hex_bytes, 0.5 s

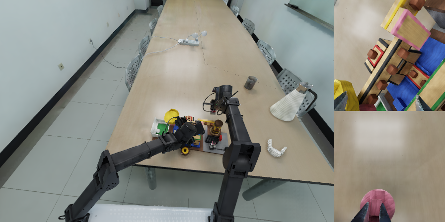R 306 627 619, 10 73 67, 99 0 -15, 10. L 121 647 474, 32 50 80, 40 70 -59, 67. Camera 820, 1 74 67, 100 -2 0

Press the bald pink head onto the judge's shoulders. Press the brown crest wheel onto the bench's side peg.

7F25456727EA809801FFF80983183F8BA7B85B0377
